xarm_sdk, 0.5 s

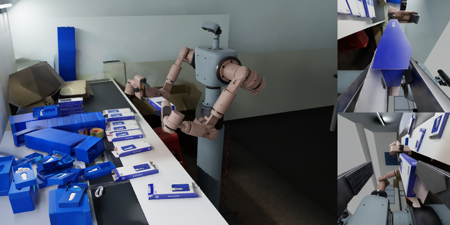R 434 -46 328, -7 100 0, 0 0 -100, 82. L 384 130 282, -27 -96 0, 0 0 100, 29. Camera 944 1739 874, -32 -88 -34, -94 34 0
right.set_servo_cartesian([433.7, -46.0, 328.0, -89.8, 0.0, 4.2])
right.set_gripper_position(846)
left.set_servo_cartesian([383.7, 130.1, 281.6, 90.1, 0.1, -15.4])
left.set_gripper_position(299)

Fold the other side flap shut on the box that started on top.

right.set_servo_cartesian([406.8, -65.8, 328.1, -90.0, 0.4, 4.7])
left.set_servo_cartesian([385.2, 127.4, 283.3, 89.7, 0.0, -15.0])
left.set_gripper_position(261)
